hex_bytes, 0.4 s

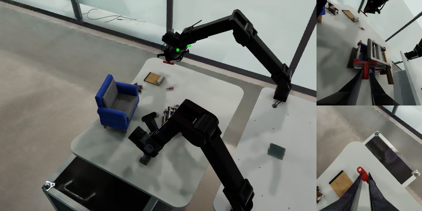R 52 956 1176, -26 84 47, 94 10 32, 14. L 35 957 729, 38 39 84, 80 -60 -9, 15. Camera 1024, 0 75 66, 100 0 0

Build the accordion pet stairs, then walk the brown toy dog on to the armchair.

5B17206839314FA8EDFFF800800800800800800FFF
